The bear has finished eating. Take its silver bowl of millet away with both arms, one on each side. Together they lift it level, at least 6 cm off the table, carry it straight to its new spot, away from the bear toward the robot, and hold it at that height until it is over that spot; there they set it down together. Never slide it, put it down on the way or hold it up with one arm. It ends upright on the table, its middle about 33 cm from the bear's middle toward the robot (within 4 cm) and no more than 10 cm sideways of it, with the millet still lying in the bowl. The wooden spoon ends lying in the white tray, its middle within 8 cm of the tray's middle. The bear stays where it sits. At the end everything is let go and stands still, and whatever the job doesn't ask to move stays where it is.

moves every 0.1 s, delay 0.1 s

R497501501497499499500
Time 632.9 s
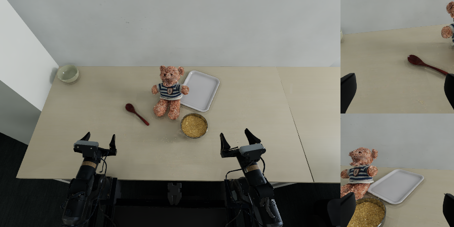C562 R560674322480513597598507519100 L424683323502533594600508496100

R493502502495497498500
R485504506488493496500
R478504509484490494500
R469505512479487492492
R463507514477485491492
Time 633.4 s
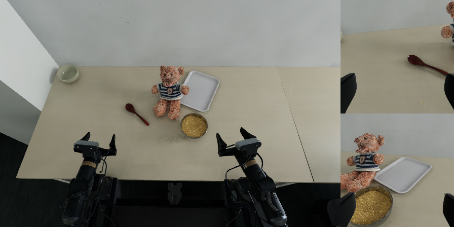C562 R554677324471531591596507528096 L424683323502533594600508496100

R456510517476484489490
R453512518476484488494
R448513521477485486490
R445514523478485485493
R441516525481486485490
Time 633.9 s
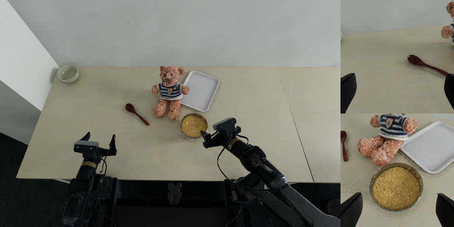C562 R537682330461563567589506546082 L424683323502533594600508496100

R438517526483485486493
R436517526486487487489
R435519526487488488492
R435517527490490490489
R435517527492490491493
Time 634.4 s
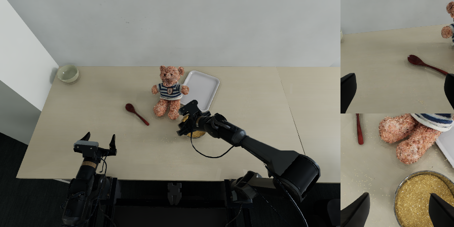C562 R509691342466585541579503561063 L424683323502533594600508496100

R435517527495491493489
R435517526496492494492
R435518526498493495489
R435517526499494496493
R436517527500495498489
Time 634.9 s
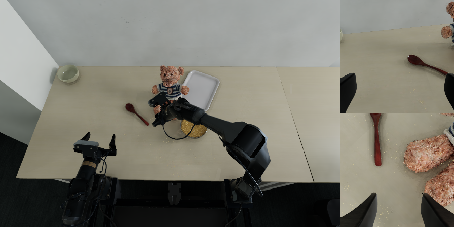C562 R482699353469590531572501569046 L424683323502533594600508496100

R437517528501496499492
R442515526502496500491
R447514524503497500495
R462509517503498500495
R474506512503499500500
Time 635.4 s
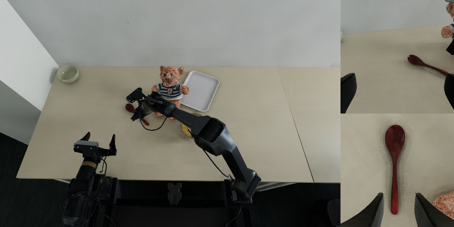C562 R460706363467589531568500573034 L424683323502533594600508496100

R487501507
R494499505
R499498503
R500497503
R500497503
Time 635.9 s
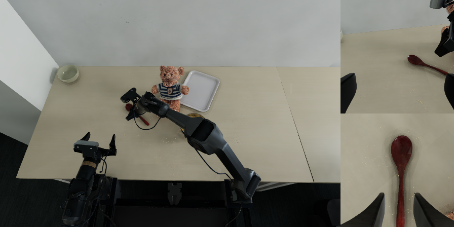C562 R455708364466589531568500574032 L424683323502533594600508496100

R500497503
R500498502
hold
hold
hold
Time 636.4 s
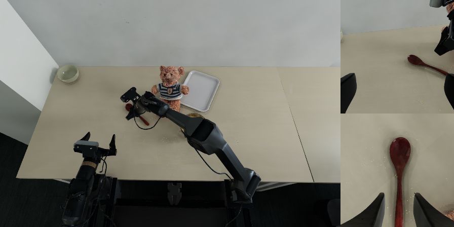C562 R455707365467589532568499574032 L424683323502533594600508496100

hold
R499504502
R497508503
R494520506
R492529508
R491536509
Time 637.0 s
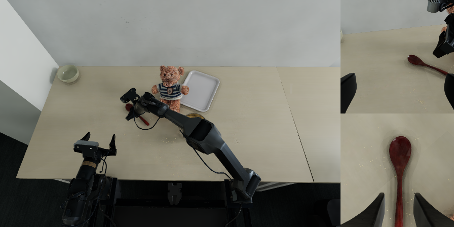C562 R453713366467589532568499574032 L424683323502533594600508496100

R492539510
R494534508
R497529507
R499520505
R500515504
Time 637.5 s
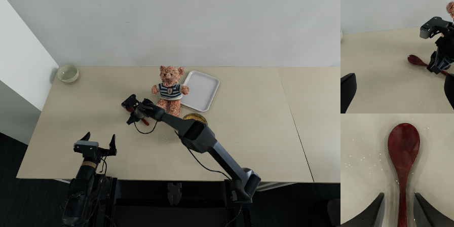C562 R451726367467589532567499574032 L424683323502533594600508496100

R502511504
R502508503
R502505503
R503504503
R503503503
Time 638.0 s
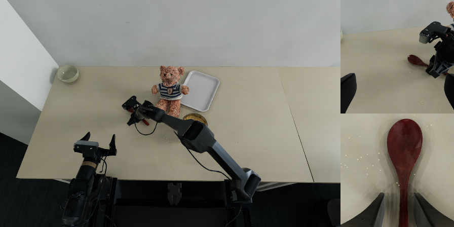C562 R451729367467589532567499574032 L424683323502533594600508496100

R503502503
R503502503
R502502502
hold
hold
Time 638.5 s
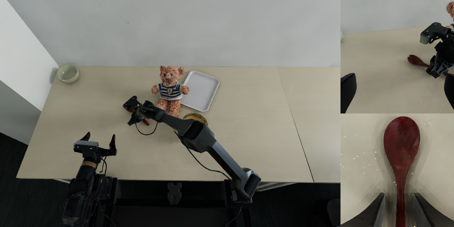C562 R452730368467589532568499574032 L424683323502533594600508496100

hold
hold
R500500500500500500468
R500500500500500500468
R500500500500500500482
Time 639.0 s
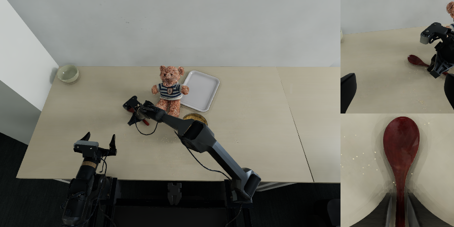C562 R452730368467589532568499574009 L424683323502533594600508496100

R500500500500500500492
R500500500500500500492
R500500500500500500492
R500496500
R500492500
R500477500
R500463500
R499444500
R498432501
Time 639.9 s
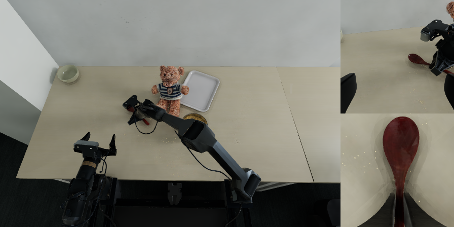C562 R452726368468589532568498573009 L424683323502533594600508496100

R498439500
R499451499
R500472498
R500485497
R500492497
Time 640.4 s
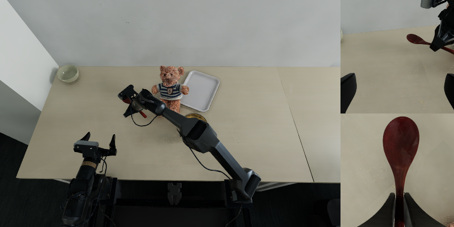C562 R452708369468589533568497573009 L424683323502533594600508496100

R499492498
R498492498
R498492498
R498492499
R499494499
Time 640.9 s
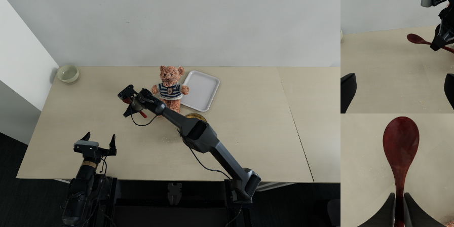C562 R451707368467589532568498573009 L424683323502533594600508496100

R499496500
hold
hold
hold
hold
